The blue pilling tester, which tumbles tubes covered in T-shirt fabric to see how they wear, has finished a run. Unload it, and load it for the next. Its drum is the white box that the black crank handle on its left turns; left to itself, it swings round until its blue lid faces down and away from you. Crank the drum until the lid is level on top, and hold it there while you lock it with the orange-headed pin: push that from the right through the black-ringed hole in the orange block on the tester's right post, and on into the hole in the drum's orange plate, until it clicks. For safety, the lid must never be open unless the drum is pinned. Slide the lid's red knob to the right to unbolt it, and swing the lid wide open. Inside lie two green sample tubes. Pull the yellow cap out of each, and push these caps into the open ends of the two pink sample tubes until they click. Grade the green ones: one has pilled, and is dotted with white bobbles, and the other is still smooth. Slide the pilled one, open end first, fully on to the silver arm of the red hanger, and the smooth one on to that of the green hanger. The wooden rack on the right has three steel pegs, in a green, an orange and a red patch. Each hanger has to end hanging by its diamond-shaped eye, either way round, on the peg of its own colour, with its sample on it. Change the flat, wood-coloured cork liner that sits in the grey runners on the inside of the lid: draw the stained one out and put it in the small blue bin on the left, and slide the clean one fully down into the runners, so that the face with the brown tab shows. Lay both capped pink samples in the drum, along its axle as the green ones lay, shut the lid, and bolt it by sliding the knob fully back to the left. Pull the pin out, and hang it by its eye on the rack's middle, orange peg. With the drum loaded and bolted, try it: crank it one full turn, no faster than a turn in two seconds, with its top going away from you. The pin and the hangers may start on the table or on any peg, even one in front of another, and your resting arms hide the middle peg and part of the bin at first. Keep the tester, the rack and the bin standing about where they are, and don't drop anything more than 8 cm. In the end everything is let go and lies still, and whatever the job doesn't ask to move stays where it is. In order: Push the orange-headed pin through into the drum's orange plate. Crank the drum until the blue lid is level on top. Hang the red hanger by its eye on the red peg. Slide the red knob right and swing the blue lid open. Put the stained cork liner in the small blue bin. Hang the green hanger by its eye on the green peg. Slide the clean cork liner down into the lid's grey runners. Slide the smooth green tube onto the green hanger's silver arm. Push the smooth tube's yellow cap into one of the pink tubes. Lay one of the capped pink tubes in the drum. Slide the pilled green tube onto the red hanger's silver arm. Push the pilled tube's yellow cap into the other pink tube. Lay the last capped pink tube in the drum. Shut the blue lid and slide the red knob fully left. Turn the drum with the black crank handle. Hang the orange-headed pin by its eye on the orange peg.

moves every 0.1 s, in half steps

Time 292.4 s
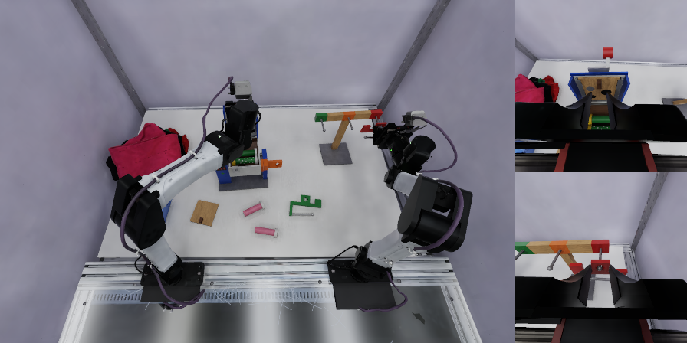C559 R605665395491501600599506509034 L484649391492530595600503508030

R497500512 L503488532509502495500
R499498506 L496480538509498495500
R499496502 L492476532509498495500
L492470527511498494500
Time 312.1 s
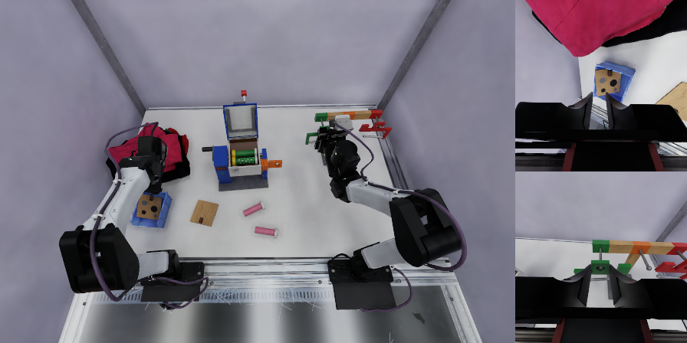C559 R555664390496501600600495504034 L401683340452582531587549507026

L493482501504498506500
L494492499
L495498497
L496500498
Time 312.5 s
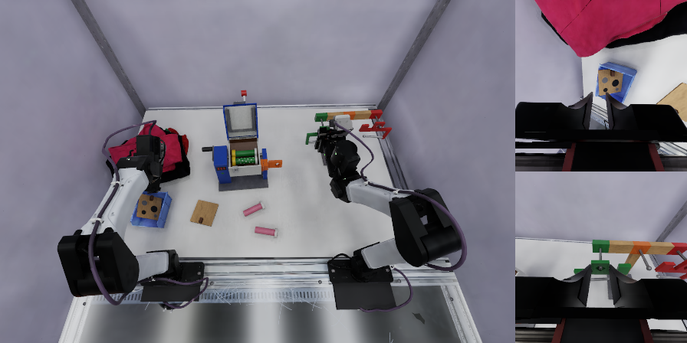C559 R555664390496501600600495504034 L401681340450581532586550508026

hold
hold
hold
L501504503
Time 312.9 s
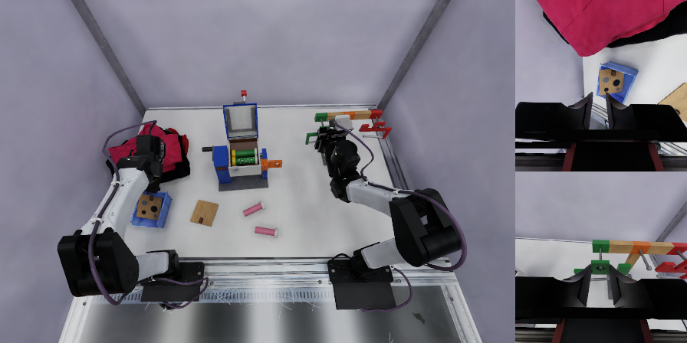C559 R555664390496501600600495504034 L400681339449580531586551508026

L501504503
L501504503
hold
hold
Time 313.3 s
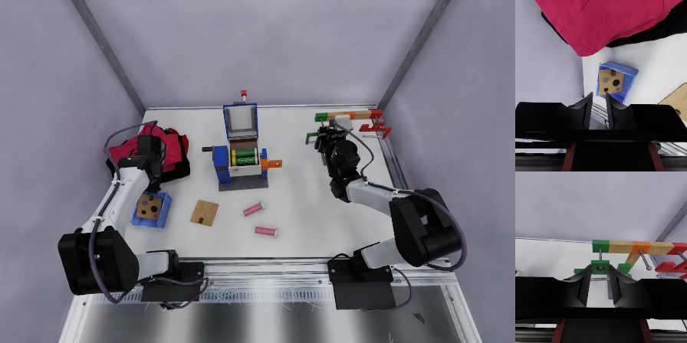C559 R555664390496501600600495504034 L400681340449580531586551508026

hold
hold
R499500506 L548518482511464466516
R499500513500502500490 L595534462521428435516
R499504517 L624542451524406419511
